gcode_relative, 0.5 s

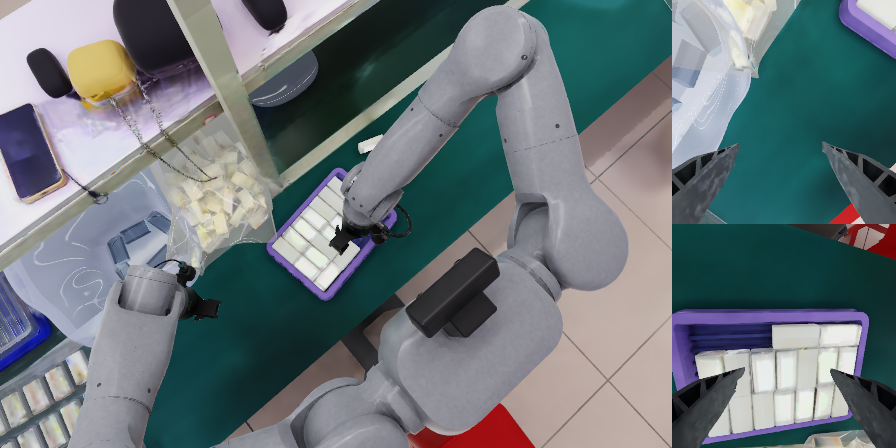R 257 -37 101, -2 19 -98, -16 97 19, 82. L 348 333 132, 0 0 -100, -77 -63 0, 82. Camera 120 124 1089, 18 -15 -97, -64 -77 0

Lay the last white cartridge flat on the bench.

T1 G91 G1 X136.1 Y-177.2 Z-21.1 A-7.4 B-13.4 C-23.3 S82.6
T2 G91 G1 X0.0 Y0.0 Z0.0 A0.0 B0.0 C0.0 S82.3
